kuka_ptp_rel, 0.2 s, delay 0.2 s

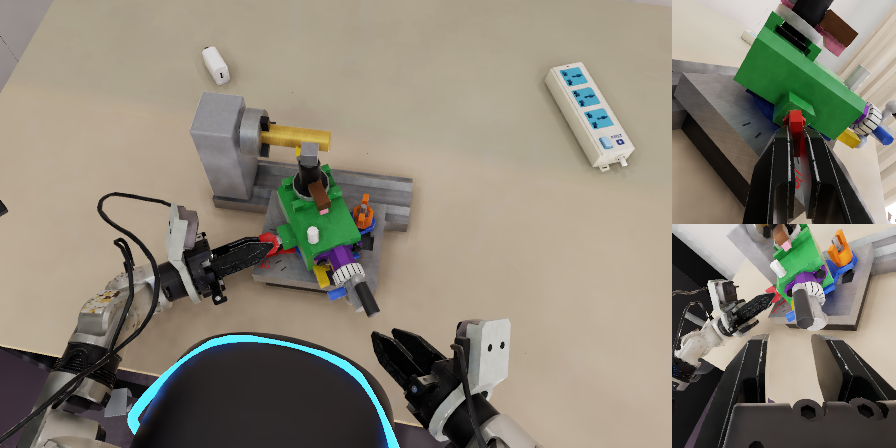R joints 4 -77 17 -51 101 7 -6, 213 -47 150, 57 77 -31, 47 -61 -64, 29. L joints -13 33 0 10 -54 23 -52, 306 133 77, 64 -77 1, -64 -52 56, 6. Camera 46 -38 710, 44 13 -89, 28 -96 0

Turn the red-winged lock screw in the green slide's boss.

R: GRIP(29.8)
L: PTP_REL {A1 -1.25, A2 -2.09, A3 0.29, A4 6.42, A5 12.65, A6 -20.41, A7 0.77}
L: GRIP(0.0)
